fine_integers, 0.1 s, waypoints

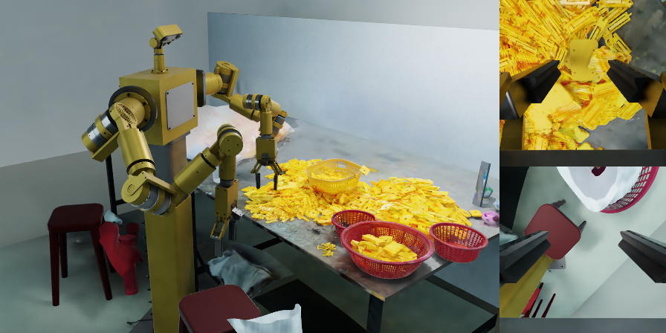R 417 -462 117, -4 0 -100, -1 -100 0, 90. L 352 157 72, 4 -2 -100, -100 -7 -3, 65. Camera 940 -1675 873, -32 88 -34, 94 34 0
41735,-46237,11680,-31369,192,620,9038,35159,15712,7250,-22888,21422,-668,6466

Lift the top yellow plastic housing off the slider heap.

41742,-46232,11690,-31382,196,616,9038,35094,15937,6853,-22957,21394,-507,6394
